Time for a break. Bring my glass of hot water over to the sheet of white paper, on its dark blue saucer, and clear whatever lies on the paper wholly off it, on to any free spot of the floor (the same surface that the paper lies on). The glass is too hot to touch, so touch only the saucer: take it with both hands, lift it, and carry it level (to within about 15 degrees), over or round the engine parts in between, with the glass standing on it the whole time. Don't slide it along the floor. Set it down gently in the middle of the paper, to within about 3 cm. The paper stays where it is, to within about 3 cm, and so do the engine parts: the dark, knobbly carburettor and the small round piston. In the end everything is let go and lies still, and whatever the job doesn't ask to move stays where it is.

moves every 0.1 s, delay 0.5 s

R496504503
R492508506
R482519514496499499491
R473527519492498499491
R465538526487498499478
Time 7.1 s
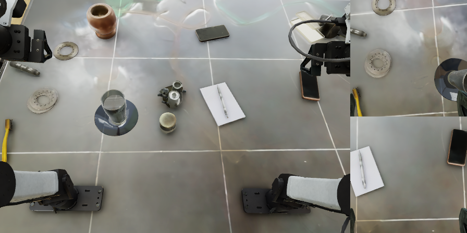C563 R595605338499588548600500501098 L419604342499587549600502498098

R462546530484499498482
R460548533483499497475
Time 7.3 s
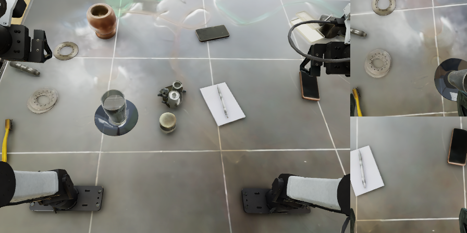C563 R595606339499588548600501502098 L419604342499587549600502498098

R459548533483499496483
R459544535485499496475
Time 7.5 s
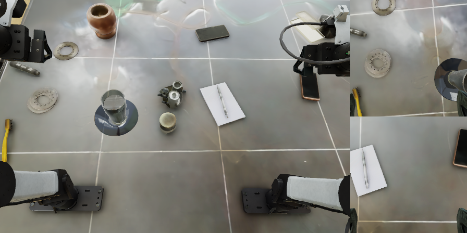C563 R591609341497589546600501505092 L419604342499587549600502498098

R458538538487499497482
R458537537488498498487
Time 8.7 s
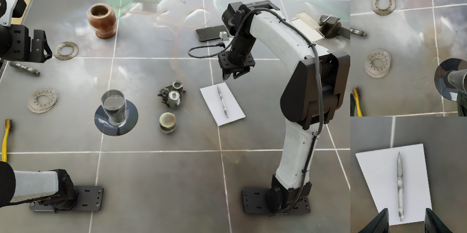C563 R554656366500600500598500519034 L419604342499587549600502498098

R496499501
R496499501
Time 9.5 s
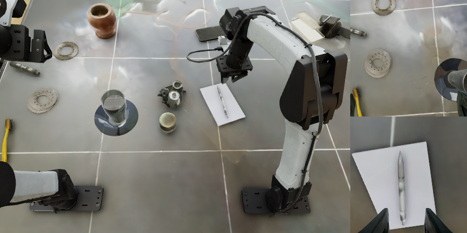C563 R553659365500600499598500518034 L419604342499587549600502498098

R499508496
R499518490
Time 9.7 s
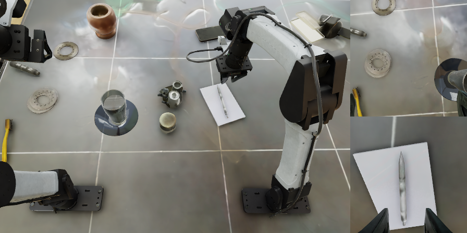C563 R553659365500600499598500517034 L419604342499587549600502498098

R498524486
R499526481500501500500
R499524481
R500517485
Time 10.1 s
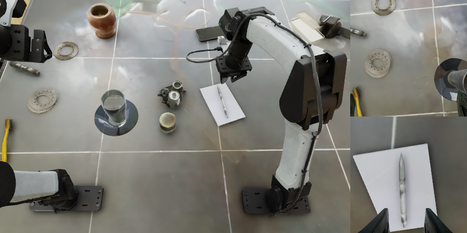C563 R553660365500600499598500517034 L419604342499587549600502498098

R501512488
R501506492
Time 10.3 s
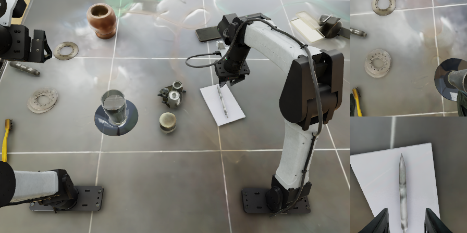C563 R552665364500600498598500518034 L419604342499587549600502498098

R501502495
R500498497
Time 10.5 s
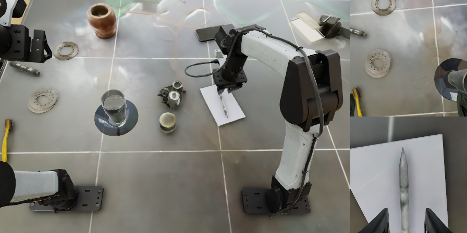C563 R552672361501600498598500517034 L419604342499587549600502498098

R500498497
R500498497
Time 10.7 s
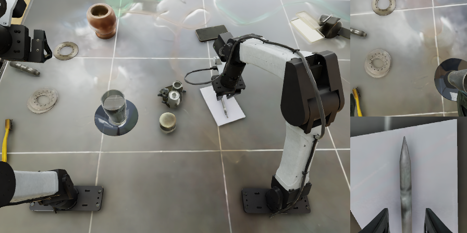C563 R552676358501600497599500517034 L419604342499587549600502498098

R500498497
R501498497
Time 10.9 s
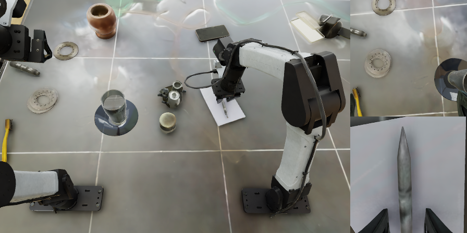C563 R552678357501600498599500517034 L419604342499587549600502498098

R500498497
R500498498
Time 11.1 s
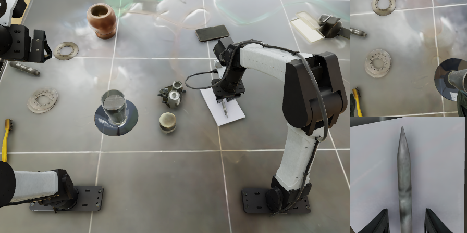C563 R552678357500600499599500516034 L419604342499587549600502498098

R500498498
R501498499
R500498500
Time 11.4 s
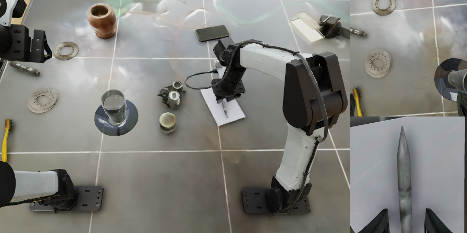C563 R552678357500600499599500516034 L419604342499587549600502498098

hold
R500498501
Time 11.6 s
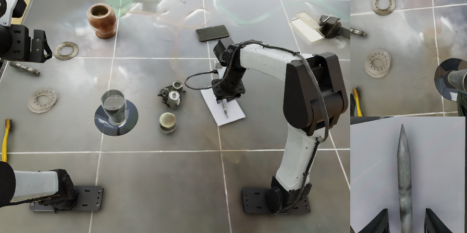C563 R552678357500600499599500516034 L419604342499587549600502498098

hold
R500498501
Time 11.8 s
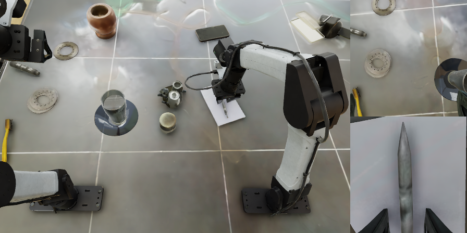C563 R552678356500600499599500516034 L419604342499587549600502498098

R500498501
R500498501
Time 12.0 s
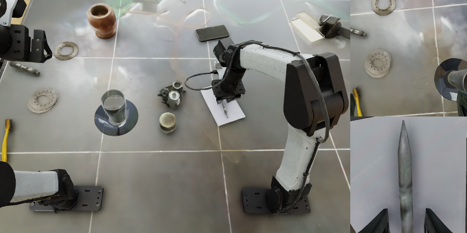C563 R552678356500600499599500517034 L419604342499587549600502498098

R500498501
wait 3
R500500501500500500465
R500500501500500500465
R500500501500500500488
R500500501500500500490
R500500501500500500490
R500500502500500500490
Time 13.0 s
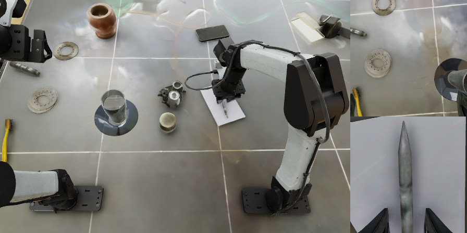C563 R552678356500600499599500517023 L419604342499587549600502498098

R497489508502500501490
R495478515505500502490
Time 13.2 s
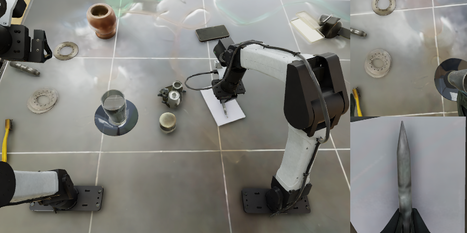C563 R552678356500600499599500517010 L419604342499587549600502498098

R494467514506500502490
R495461508505500502490
R496466502503500501490
R494474501503500501490
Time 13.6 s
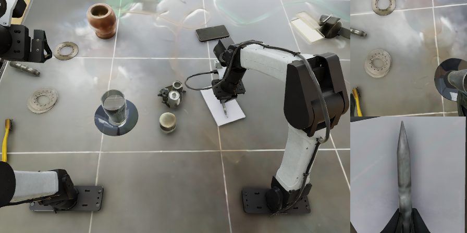C563 R552678356500600499599500517010 L419604342499587549600502498098

R497492495500500500490
R501504490497501499490
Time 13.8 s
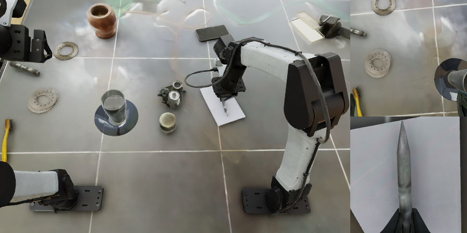C563 R552675358500600500599500517010 L419604342499587549600502498098

R502506491497501499490
R502506492497501499490
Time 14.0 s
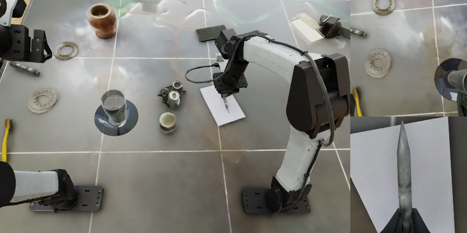C563 R552669358500600501599500517010 L419604342499587549600502498098

R502505493
R501504494
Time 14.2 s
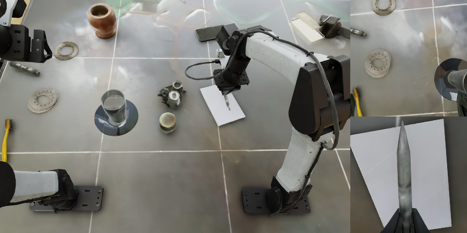C563 R551665357499600502599500517010 L419604342499587549600502498098

R501504494
R501504494
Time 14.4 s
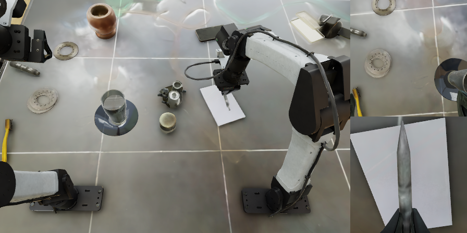C563 R551665357499600501598500517010 L419604342499587549600502498098

R501504495
R500502497
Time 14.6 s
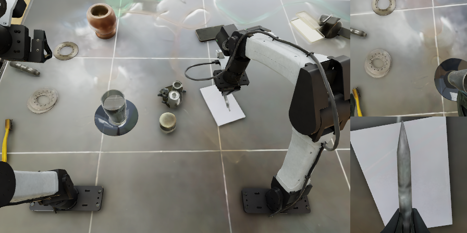C563 R551665357500600501599500517010 L419604342499587549600502498098

hold
hold
hold
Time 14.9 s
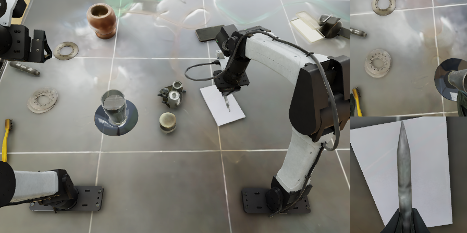C563 R551666356500600500599500517010 L419604342499587549600502498098

hold
R498500493
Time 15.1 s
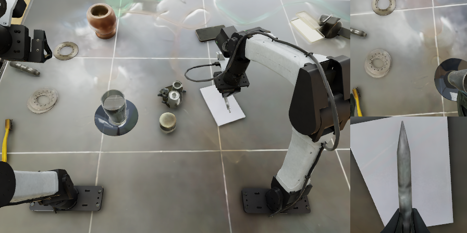C563 R552666355500600499599500517010 L419604342499587549600502498098

R495500487500499500490
R488500470500494500490
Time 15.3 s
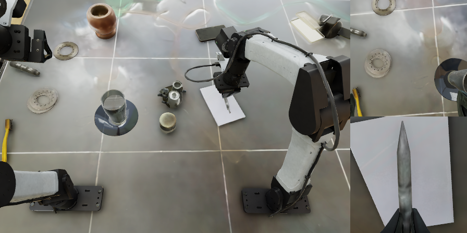C563 R552666355500600499599500516010 L419604342499587549600502498098

R483500458501490500490
R477500447501487501490
R475500443501486501490
R474501440501485500490
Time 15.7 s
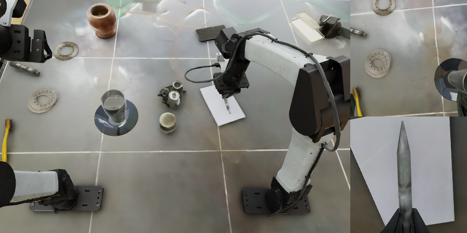C563 R551667353501600498599500517010 L419604342499587549600502498098

R474502438501485500500
R475510440501487500500
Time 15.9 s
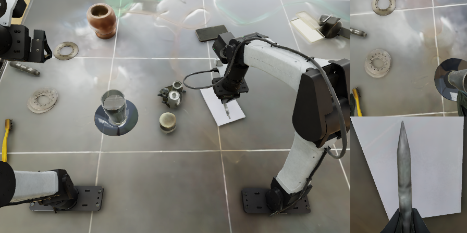C563 R550667347501600497598499520010 L419604342499587549600502498098

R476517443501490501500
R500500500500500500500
